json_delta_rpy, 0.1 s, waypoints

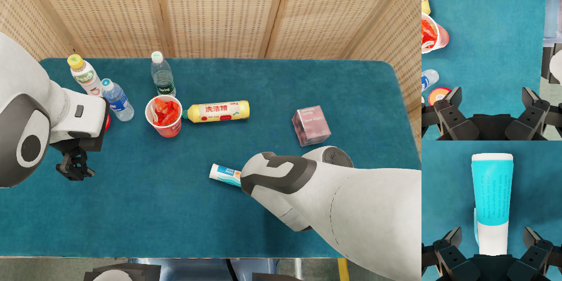R 329 -189 39, 5 17 -98, -97 25 0, 85. L 322 254 298, -2 -3 -100, -100 -3 3, 85. Camera 147 -15 861, 36 3 -93, 7 -100 0

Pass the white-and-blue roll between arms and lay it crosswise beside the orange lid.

{"right": {"position": {"x": 1.9, "y": 2.1, "z": -10.0}, "rotation": {"roll": 0.0, "pitch": -0.2, "yaw": 0.0}, "grip": 0.53}}
